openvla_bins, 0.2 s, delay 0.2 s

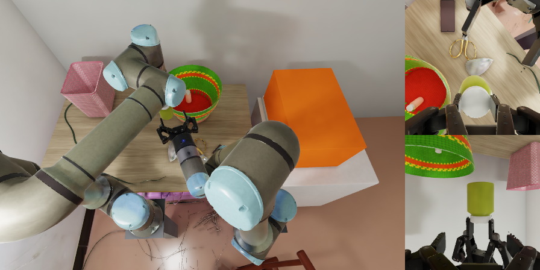R -118 -76 825, -37 -78 51, -93 33 -17, 88. L -159 -133 865, 1 48 88, -65 67 -35, 45. Camera 1082, -1 -48 -88

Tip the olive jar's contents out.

127 133 138 128 128 128 255 127 129 128 128 128 128 16
